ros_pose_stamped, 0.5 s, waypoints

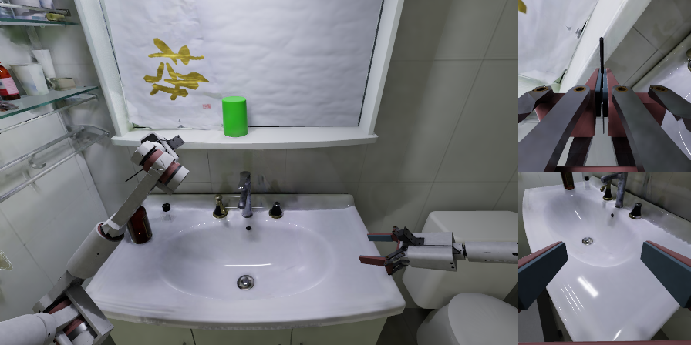R 575 -266 145, 48 74 -47, 84 -54 3, 78. L 786 280 333, 90 21 -39, -22 -54 -81, 2. Base. Head 0 30. Camera 109 0 643, 87 2 -50, 1 -100 -1
right_pose: {position: {x: 0.5747, y: -0.2663, z: 0.1449}, orientation: {x: -0.748, y: -0.420, z: -0.456, w: 0.236}}
right_gripper: {position: 0.0778}
left_pose: {position: {x: 0.7862, y: 0.2799, z: 0.3327}, orientation: {x: -0.762, y: 0.339, z: -0.438, w: 0.336}}
left_gripper: {position: 0.0017}
base: {forward: 0.0000, left: 0.0000, turn_left: 0.000}
head: {pan: 0.000, tilt: 0.521}

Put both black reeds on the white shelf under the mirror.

right_pose: {position: {x: 0.5746, y: -0.2663, z: 0.1450}, orientation: {x: -0.748, y: -0.420, z: -0.455, w: 0.237}}
left_pose: {position: {x: 0.8001, y: 0.2566, z: 0.3782}, orientation: {x: -0.709, y: 0.513, z: -0.224, w: 0.429}}
left_gripper: {position: 0.0000}
base: {forward: -0.0002, left: 0.0000, turn_left: 0.000}
